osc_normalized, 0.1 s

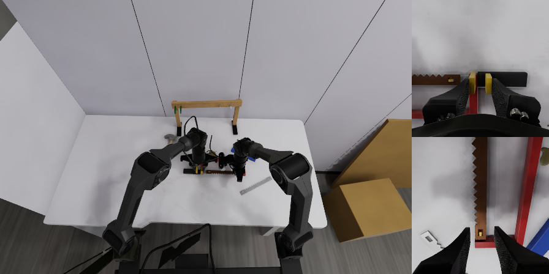R 310 -142 36, 0 0 -100, 100 -6 0, 32. L 322 35 39, -19 1 -98, 6 100 0, 32. Camera -120 3 1015, 53 0 -85, -1 -100 -1

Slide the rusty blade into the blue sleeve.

[-0.001, 0.000, -0.022, 0.000, 0.000, 0.000, 0.32, 0.001, -0.003, 0.000, 0.000, 0.000, 0.000, 0.51]
